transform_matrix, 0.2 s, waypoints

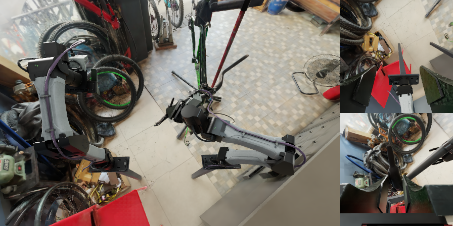R 206 -29 1265, 81 46 -37, 13 -75 -65, 27. L 277 350 1324, 46 -2 -89, -3 -100 1, 87. Camera -138 -6 1908, 45 -3 -89, -3 -100 1
right matrix: 0.576 0.127 0.807 0.206 -0.474 -0.753 0.457 -0.029 0.666 -0.646 -0.374 1.265; gripper: 0.027
left matrix: 0.890 -0.031 0.455 0.277 -0.023 -0.999 -0.023 0.350 0.456 0.010 -0.890 1.324; gripper: 0.087

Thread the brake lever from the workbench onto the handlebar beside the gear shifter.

right matrix: 0.550 0.197 0.812 0.194 -0.499 -0.702 0.508 0.002 0.669 -0.685 -0.288 1.263; gripper: 0.000
left matrix: 0.890 -0.031 0.455 0.277 -0.023 -0.999 -0.023 0.350 0.455 0.010 -0.890 1.324
